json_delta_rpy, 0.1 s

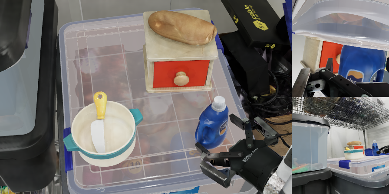R 632 -170 288, 83 51 -24, -55 82 -16, 85. Camera 147 4 1030, 62 -5 -79, -8 -100 0

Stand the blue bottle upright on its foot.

{"arm": {"position": {"x": -6.3, "y": -3.9, "z": 3.3}}}
